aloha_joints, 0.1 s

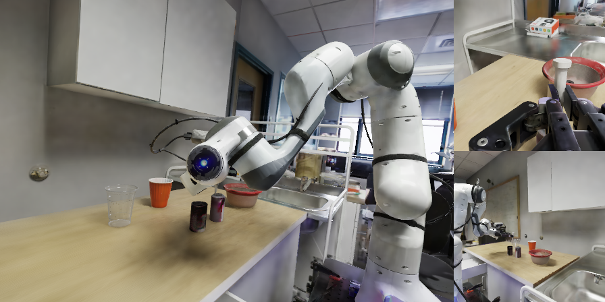R joints -7 11 51 -127 -79 82 -40, 515 116 347, 48 -86 -19, -88 -48 -4, 12. Camera 85 741 464, 54 -84 -6, -83 -54 9
[-0.118, 0.193, 0.893, -2.208, -1.376, 1.429, -0.706, 0.14]

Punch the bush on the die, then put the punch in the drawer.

[-0.102, 0.038, 0.984, -2.196, -1.058, 1.547, -0.737, 0.00]
